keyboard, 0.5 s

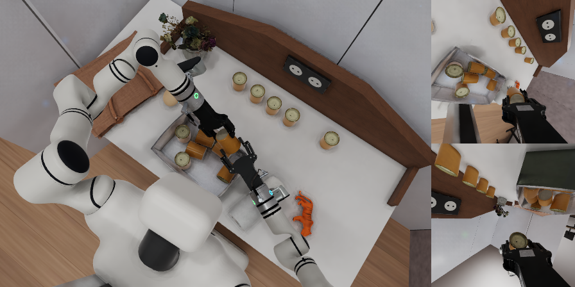R 42 910 247, -52 -6 85, -82 33 -47, 58. L 15 878 276, 52 77 -38, 83 -56 1, 48. Camera 1118, -1 96 27, 100 1 0

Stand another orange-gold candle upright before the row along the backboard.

R> a2 w3 x21 L> w1 x11
